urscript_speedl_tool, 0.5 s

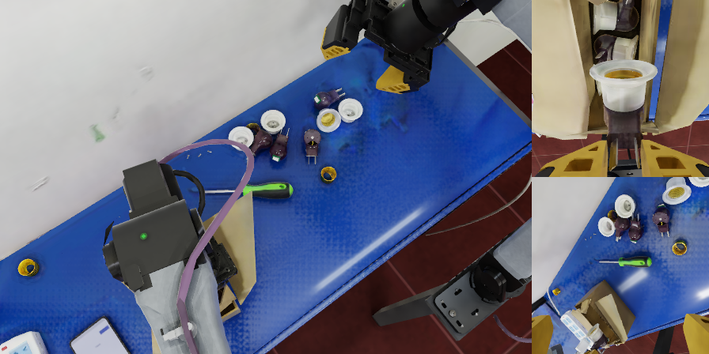R 127 524 369, -46 89 6, 86 46 -22, 82. L -93 634 94, 0 100 1, 86 0 51, 17. Camera 816, 0 93 36, 100 0 0

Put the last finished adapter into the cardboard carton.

speedl(in_tool([0.000, 0.001, 0.001, 0.00, 0.00, 0.00]), a=5) # right
rq_move(30) # right
speedl(in_tool([0.000, 0.001, -0.001, 0.00, 0.00, 0.00]), a=5) # left
rq_move(254) # left
